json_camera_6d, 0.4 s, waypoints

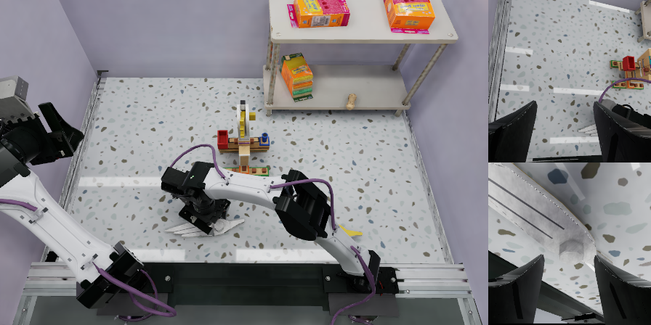R -79 177 964, -2 49 87, 55 -72 42, 55. L -368 -52 685, 10 -50 86, 97 -15 -19, 64. Camera 961, 1 -49 -87
{"right": {"position": [-0.079, 0.177, 0.964], "rotation": [-0.832, -0.494, 0.254, 0.555, -0.719, 0.418], "gripper": 0.055}, "left": {"position": [-0.368, -0.052, 0.685], "rotation": [-0.221, -0.853, -0.472, 0.971, -0.145, -0.192], "gripper": 0.064}}

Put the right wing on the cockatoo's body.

{"right": {"position": [-0.075, 0.181, 0.969], "rotation": [-0.827, -0.490, 0.277, 0.563, -0.722, 0.403], "gripper": 0.055}, "left": {"position": [-0.368, -0.052, 0.685], "rotation": [-0.220, -0.853, -0.474, 0.971, -0.145, -0.190], "gripper": 0.065}}
